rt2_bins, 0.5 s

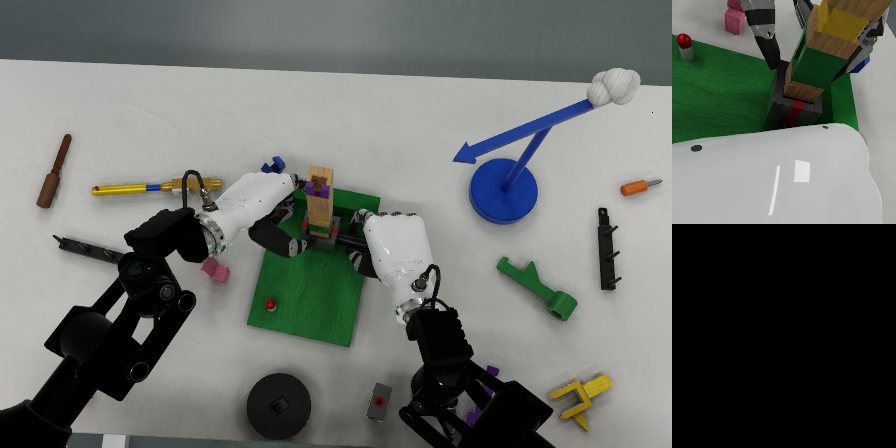R 460 6 24, 23 75 -62, 96 -7 27, 17, tips -42 133 182, -43 172 195, -48 131 147, -67 136 137, -87 143 129. L 466 53 71, -11 -77 -63, 99 -13 -1, 39, tips 18 105 196, 16 177 200, 28 130 154, 49 134 148, 71 139 144. Camera 195 9 956, 30 2 -96, 6 -100 0

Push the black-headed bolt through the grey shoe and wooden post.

0 127 124 137 128 128 128 161 128 126 129 128 131 128 128 128 128 128 128 128 128 128 128 129 126 128 127 127 128 255 128 131 128 128 124 128 128 128 128 128 128 128 128 128 128
